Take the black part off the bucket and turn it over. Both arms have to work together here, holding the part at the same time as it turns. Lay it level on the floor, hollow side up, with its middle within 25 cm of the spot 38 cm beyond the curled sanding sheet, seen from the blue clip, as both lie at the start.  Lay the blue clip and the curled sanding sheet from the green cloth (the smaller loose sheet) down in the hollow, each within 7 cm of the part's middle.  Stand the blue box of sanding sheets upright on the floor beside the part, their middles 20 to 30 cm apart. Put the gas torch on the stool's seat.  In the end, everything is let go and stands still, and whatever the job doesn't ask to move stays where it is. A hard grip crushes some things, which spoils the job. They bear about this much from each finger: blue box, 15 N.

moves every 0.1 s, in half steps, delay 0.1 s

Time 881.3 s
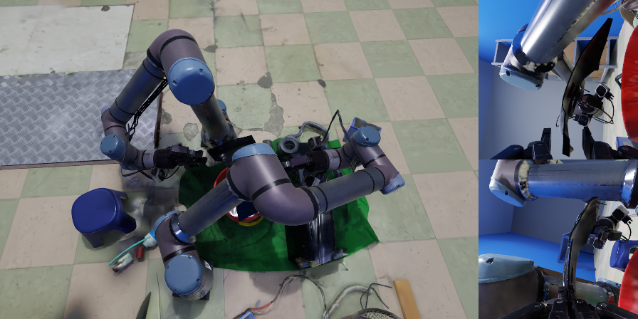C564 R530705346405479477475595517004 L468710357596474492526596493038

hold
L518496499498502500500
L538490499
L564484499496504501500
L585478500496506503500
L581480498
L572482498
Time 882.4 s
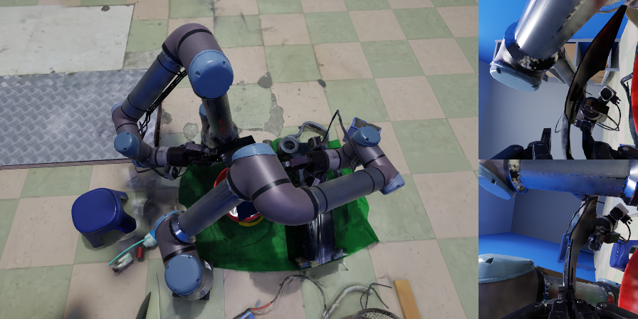C564 R530705346405479477475595517004 L481706357596474490525596491032

L506500501500500500473
L504500499500500500488
L504500499500500500493
L502500500500500500493
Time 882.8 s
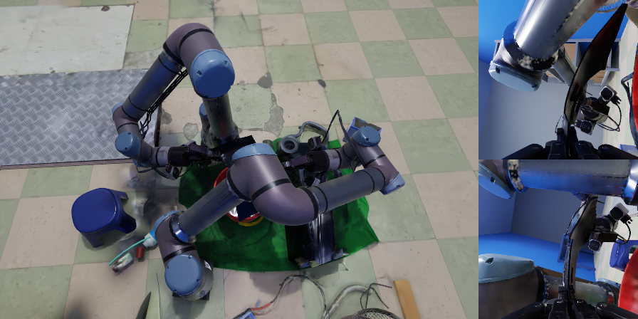C564 R530705346405479477475595517004 L482706357596474490525596491007

R498486498510500499496 L500484498510500499493
R493472495520498497496 L495470495520500497493
R486442488541498492496 L488436486542498494493
R479414483559496489496 L481408479559498489493
R474394475579496487496 L476386471577496487493
R472380472591496485496 L473372466589496485493
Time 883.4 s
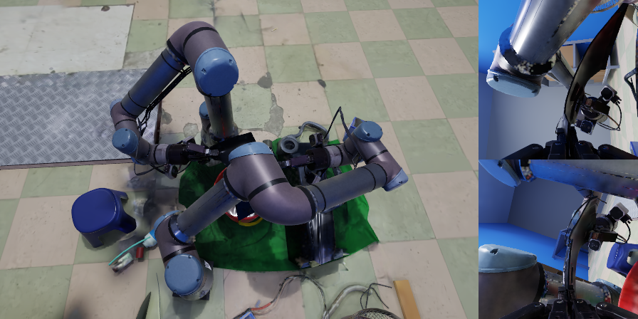C564 R528699344405485474477592531004 L481700355596473487527596505007

R471378470599496484496 L472370462597496484493
R473380468603494483496 L472372460601496483493
R475390467605494483496 L474382459605496483493
R477400467605496483496 L478392461605496483493
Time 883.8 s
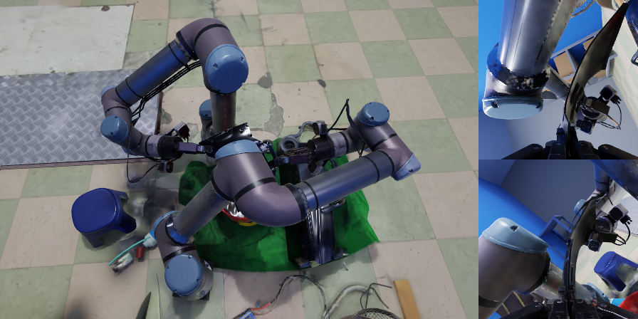C564 R525685341405503470482575564004 L478684351594474479533585542007

R481414468605496483496 L482406462605498485493
R486426470605496485496 L485418464605498485493
R490442473603498485496 L489434467603498485493
R493454477601498485496 L491446469601498485493
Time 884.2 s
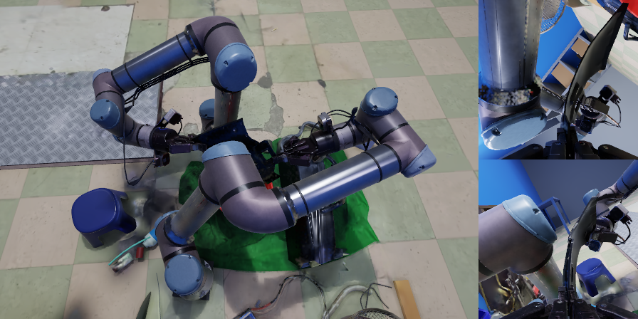C564 R523674337406521474485541590004 L475673346593479469537557574007

R495466479601498485496 L496460470599500488493
R499476480599498486496 L498470472599500488493
R501488482597500488496 L500480474597500488493
R504498483597500488496 L502490473596500490493
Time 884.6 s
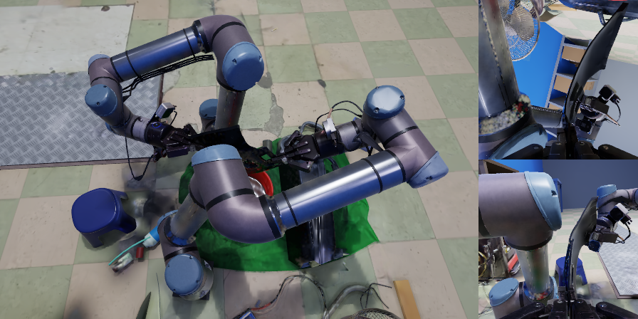C564 R522670335408536486486502599004 L474667343592488463539519590007

R506508483595500488496 L506502475596500490493
R510518484593500489496 L509510477594500491493
R512528486593502489496 L511522478594502491493
R514538486591502489496 L513532480592502491493
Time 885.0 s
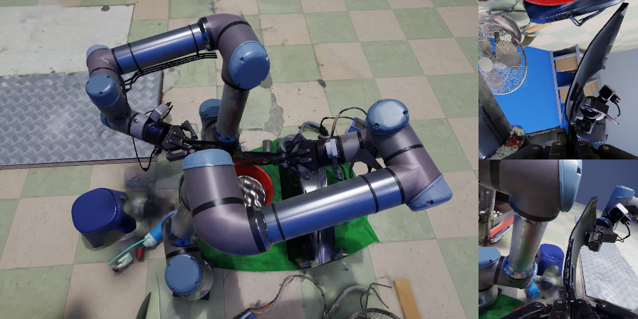C564 R523670333409542502485464592004 L475667339592499461538481590007

R516548486591502489496 L517544479592502491493
R518558487592502491496 L519554481590504491493
R522568487590504491496 L521564481590504493493
R525578488590504491496 L524574482590504493493
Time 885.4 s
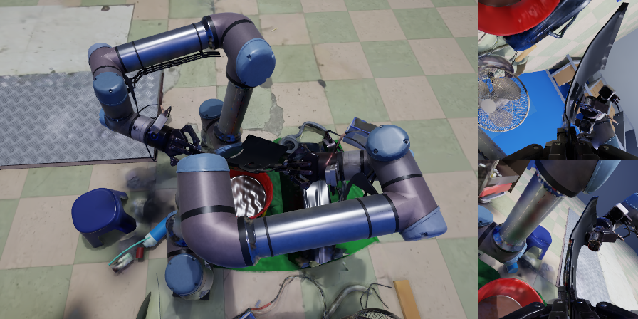C564 R525676331411542519484432572004 L477672337592511462537447576007

R525586488590504491496 L526582484590504493493
R527592490590506491496 L528588486588504493493
R525588492582504492496 L527584488582504492493
R525582492576504493496 L525580490576504493493
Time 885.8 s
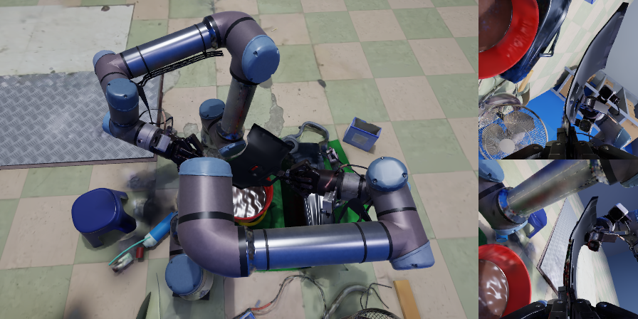C564 R528686330413535535482411542004 L480681335592521467536422550007

R520568495560504495496 L521566493560504495493
R516554496546502495496 L518552495548502495493
R510536499530502498526 L512536498532502497493
R506522499518502499526 L508522499520500499493
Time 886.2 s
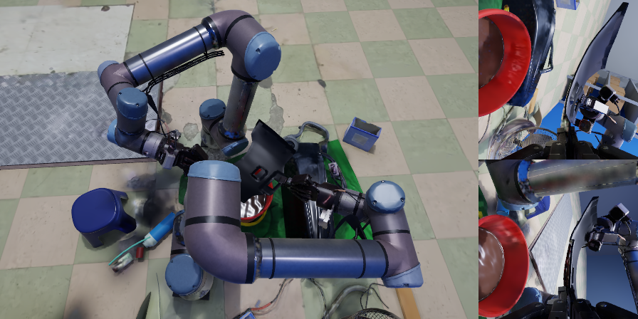C564 R530694329414526545480404517004 L482690334592527472535410527007

R504512499510500501526 L504512501510500499493
R502506500504500501526 L502506502
R502504500502500500517
hold
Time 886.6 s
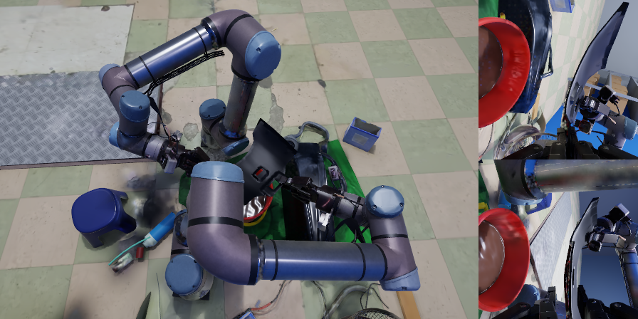C564 R531696329415524546479403512029 L483691334592528474534409521007

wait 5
R515496492
R530492484
R546486469502500498540 L521506507502494500493
R555480458501498496540 L541512516504488499493
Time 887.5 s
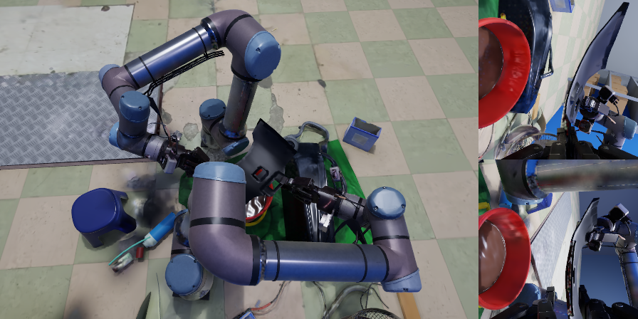C564 R533696329415524547479403512030 L483692334592528474534409521007

R532482453504492485540 L580526539508476497493
R505484451505488477540 L616536560509464495493
R456492450507478463540 L646546586511454494493
R414498452509470452532 L666554603513446494493
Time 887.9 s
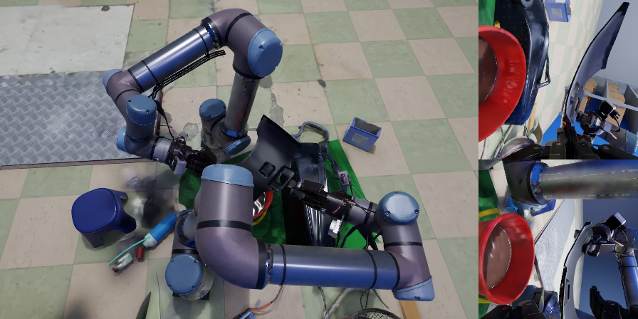C564 R537694323415527545475404510063 L491694337594528482531408522007

R377510457512458444517 L673558622515440494493
R351520461511450438517 L675560636515436494493
R334530471511440438510 L667562652515434494493
R327538477511432440500 L663562660516432496493
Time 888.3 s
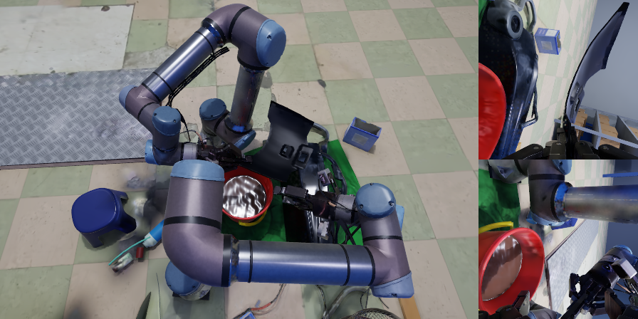C564 R524695318417544534453412500086 L511701351596525507523406523007

R326546483512426444500 L650562672516430496493
R326552487513422448500 L643560679514428498493
R331556488512418454500 L630560689514426498493
R335560490512416458500 L619560697514424498493
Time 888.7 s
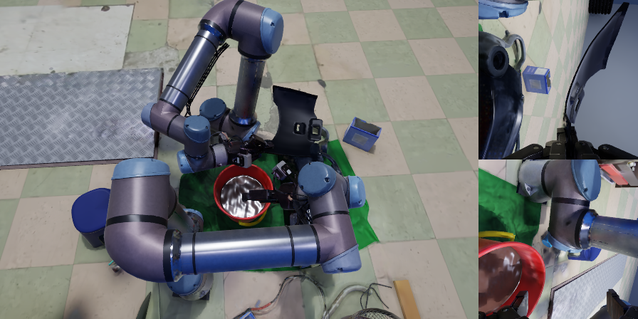C564 R503700316423562512437425480087 L530708371591522535515404523007

R343562490511414462500 L606558705512422498493
R349564490511412466500 L597558710510420501493
R355566487512412468500 L584558714508416501493
R361566486514410472500 L574558718506414501493
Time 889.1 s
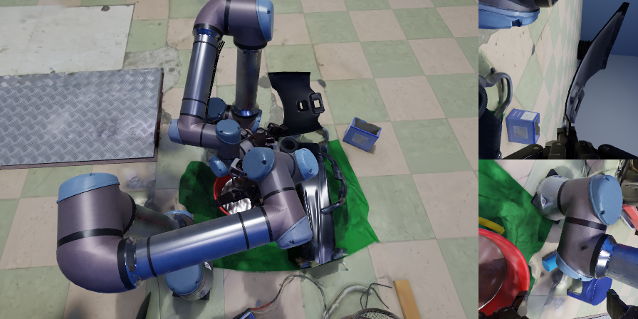C564 R484707315434574490437438454087 L544715394575519564507403521007

R368568485515410476500 L564560721504410499493
R374568484515408478500 L558560722502406500493
R380570481515408480500 L552562723500402498493
R384570480516408482500 L550564721497400496493
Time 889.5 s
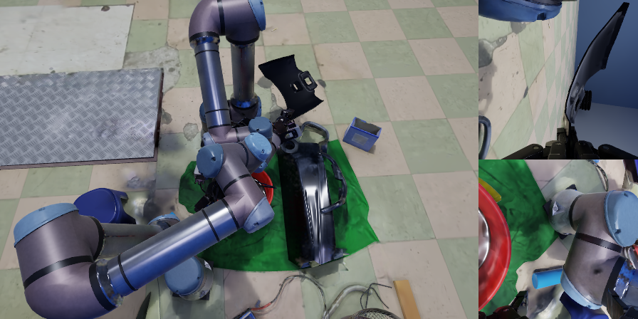C564 R468716314450582472453447429087 L553722420546518587499402521007

R388570480516408484500 L547566715495398495493
R392570481516408486500 L549568711493396491493
R394570483516408488500 L548572709492396489493
R396570483519406489500 L550576707490394487493
